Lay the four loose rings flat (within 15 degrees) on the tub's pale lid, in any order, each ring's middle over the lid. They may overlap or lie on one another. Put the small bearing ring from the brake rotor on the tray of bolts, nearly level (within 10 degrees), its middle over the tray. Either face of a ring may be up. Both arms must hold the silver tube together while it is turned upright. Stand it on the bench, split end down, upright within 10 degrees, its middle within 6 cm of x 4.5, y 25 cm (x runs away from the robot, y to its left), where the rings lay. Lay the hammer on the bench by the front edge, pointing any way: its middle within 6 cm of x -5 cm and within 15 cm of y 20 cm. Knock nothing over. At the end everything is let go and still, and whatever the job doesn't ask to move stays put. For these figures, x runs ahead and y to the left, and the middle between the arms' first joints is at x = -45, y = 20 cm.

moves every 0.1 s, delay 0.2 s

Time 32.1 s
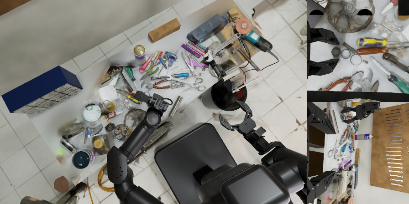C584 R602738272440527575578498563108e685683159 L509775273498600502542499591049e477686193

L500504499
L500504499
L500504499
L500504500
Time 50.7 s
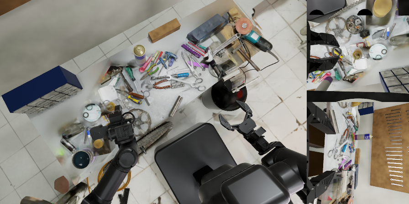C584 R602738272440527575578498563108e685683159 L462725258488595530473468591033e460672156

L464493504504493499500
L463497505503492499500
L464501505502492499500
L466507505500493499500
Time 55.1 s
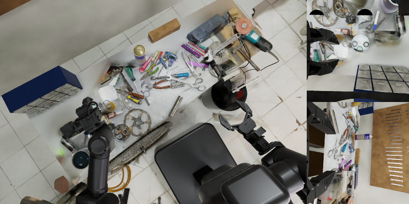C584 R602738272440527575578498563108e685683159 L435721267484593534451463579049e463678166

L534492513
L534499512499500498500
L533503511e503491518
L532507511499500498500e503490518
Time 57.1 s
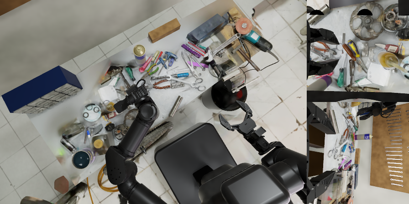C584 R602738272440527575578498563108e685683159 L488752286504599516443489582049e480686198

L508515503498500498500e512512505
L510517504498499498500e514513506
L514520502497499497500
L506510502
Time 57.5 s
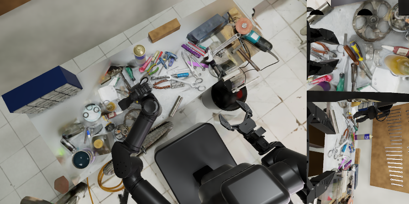C584 R602738272440527575578498563108e685683159 L493760288507599512443494582049e485690201

L503508502
L504510502
L505511501499501499500
L503508501
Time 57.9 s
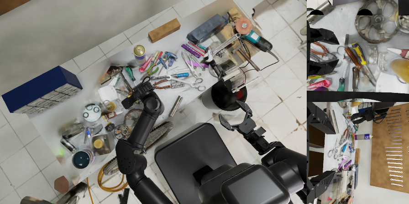C584 R602738272440527575578498563108e685683159 L495764289508599511442496581049e489692203

L502507502
L503507502
L503507501
L503506501
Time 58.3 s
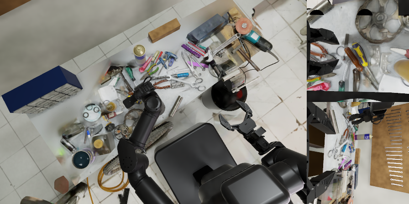C584 R602738272440527575578498563108e685683159 L496767289509599510443497582049e490694204

L502504501
hold
hold
hold
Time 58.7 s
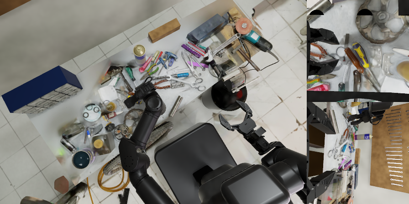C584 R602738272440527575578498563108e685683159 L497769289509599510443497582049e492694204

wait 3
L501501497499498501500
L503501495498496502500
L504502493497496503500
L503501496498497502500
L501501496498497502500
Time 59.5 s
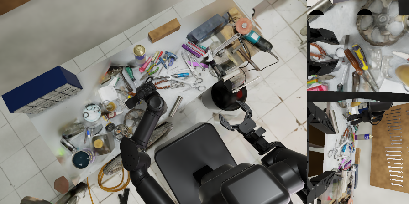C584 R602738272440527575578498563108e685683159 L498770288507599508439498579049e493695205

L501501495498496503500
L503502494497496504500
L502502495498498503500
L501502496498498503500
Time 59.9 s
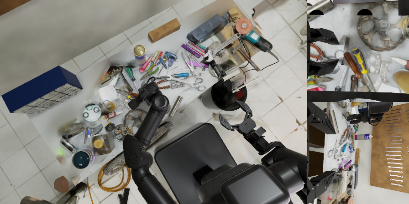C584 R602738272440527575578498563108e685683159 L499770286503600505435498576049e495694207

L501503495498496503500
L503504495498496503500
L501503495498497502500
L500505497
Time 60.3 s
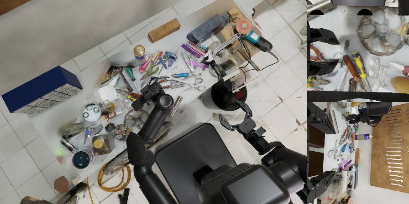C584 R602738272440527575578498563108e685683159 L500771284499600503432497573049e498695209

L499507499
L499506499
L500505500
L499505500
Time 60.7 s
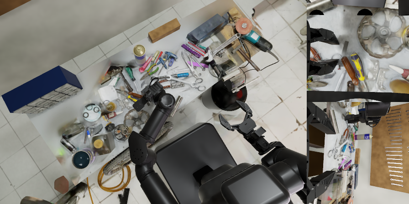C584 R602738272440527575578498563108e685683159 L500774284498600502431498573049e499695209

L500505500
L500504500
L500503500
L500500500
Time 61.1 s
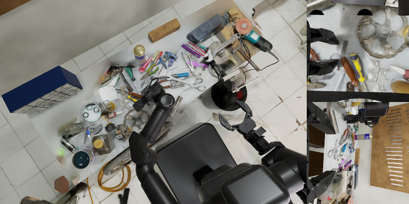C584 R602738272440527575578498563108e685683159 L500775284498600502431497572049e500696209

hold
hold
hold
L502501497
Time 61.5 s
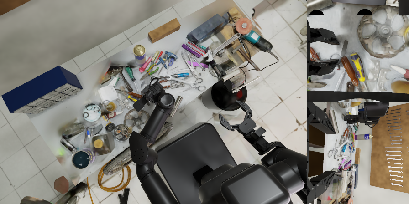C584 R602738272440527575578498563108e685683159 L500775284498600502431497572049e500696209

L504501495
L508501492
L511501490
L513501490
L513501490
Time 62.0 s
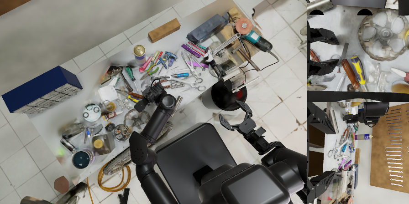C584 R602738272440527575578498563108e685683159 L503775282498600502431497572049e500697209

L512501491
L511501492
L505500495
L500498498
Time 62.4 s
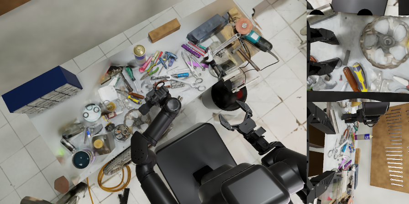C584 R602738272440527575578498563108e685683159 L509775279498600502431497573049e500698208

L496493500
L495488502
L492489507
L491493509
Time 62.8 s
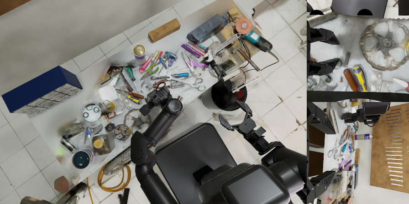C584 R602738272440527575578498563108e685683159 L508773278499600501431498573049e499697208

L492495509
L494496508
L494496507
L495496506
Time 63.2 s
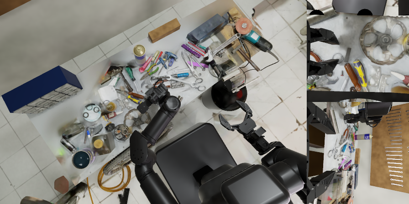C584 R602738272440527575578498563108e685683159 L505771282498600501431498573049e499695209

L495496506
L495496506
L496497505
L498498503
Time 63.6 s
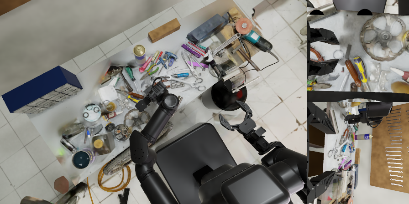C584 R602738272440527575578498563108e685683159 L503770284498600501431498573049e500694210

hold
hold
hold
hold
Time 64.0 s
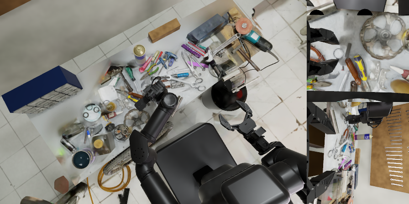C584 R602738272440527575578498563108e685683159 L503770284498600502431498573049e500693211

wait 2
L498502500
L495503501
L493505501
L493506500501500500500
L496507499
L499508499
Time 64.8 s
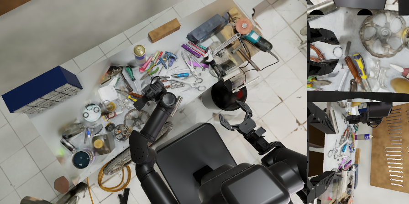C584 R602738272440527575578498563108e685683159 L501771285498600502431497573049e500694210

L501506500
L501506499
L500507500
L500507499
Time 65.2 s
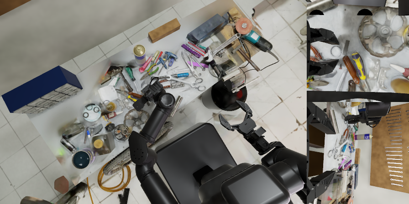C584 R602738272440527575578498563108e685683159 L501774285498600503431497573049e500695210

L501505499
L501504500
L500504500
L500504499
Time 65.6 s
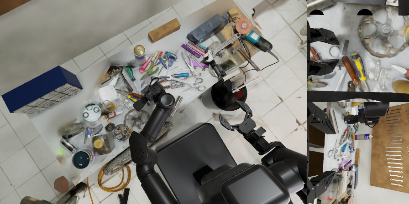C584 R602738272440527575578498563108e685683159 L501775285498600503431497573049e500696209

L501505499
L501505500
L500500500
L500500500
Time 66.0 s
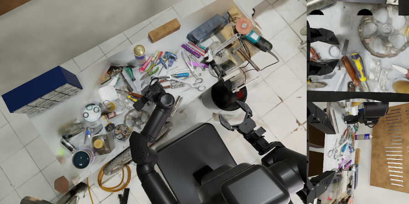C584 R602738272440527575578498563108e685683159 L500776285498600503431497572050e501696209

hold
hold
L500501500500500500495
L500501500500500500495
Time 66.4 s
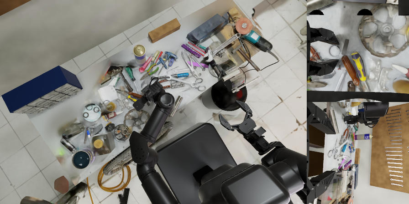C584 R602738272440527575578498563108e685683159 L500776285498600503431497573050e501696210

L500501500500500500493
L500501499500500500493
L500501499500500500493
L500501499500500500493
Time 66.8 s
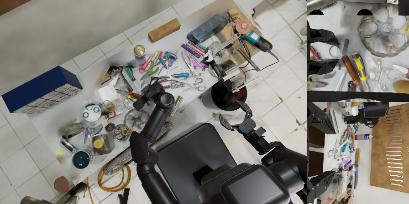C584 R602738272440527575578498563108e685683159 L501776285499600503431497573044e501696210

L499502499500500500493
L499502499500500501493
L499502499500500501495
L499502499500500500495
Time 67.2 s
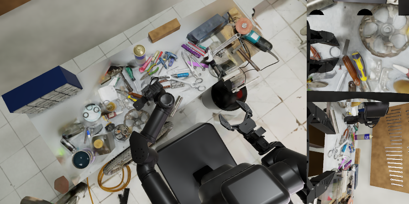C584 R602738272440527575578498563108e685683159 L501775286499600503431497573040e501696210

L499502499500500500506
L499502499
L499496499
L499490499
L499478499
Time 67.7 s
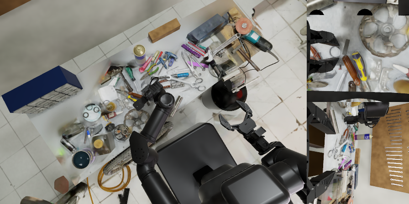C584 R602738272440527575578498563108e685683159 L501775285499600503432497573040e500695210

L499469500
L498479502
L498493502
L499501498
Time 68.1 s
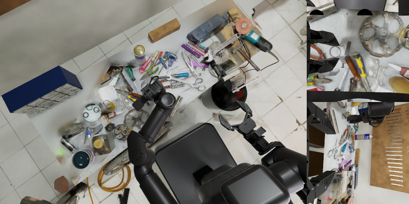C584 R602738272440527575578498563108e685683159 L501766286499600503432497573040e498692210

hold
hold
hold
hold
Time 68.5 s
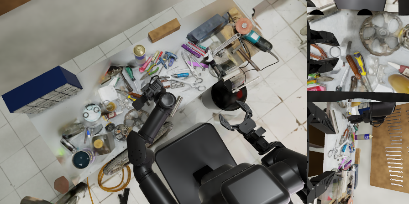C584 R602738272440527575578498563108e685683159 L501766285499600503432497573040e494691208

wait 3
L490487490502501501500
L480475480504502502500
L472466475506503503500
L474464473507504503500
L473463472507504503500
L474463472507505503500
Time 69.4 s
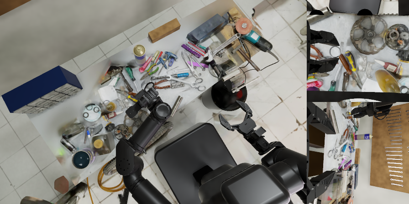C584 R602738272440527575578498563108e685683159 L490754275495599510434489574040e482687198

L471464474507505503500e467477460
L470466476507504503500e471477458
L471470483506504503500
L475478486504503502500
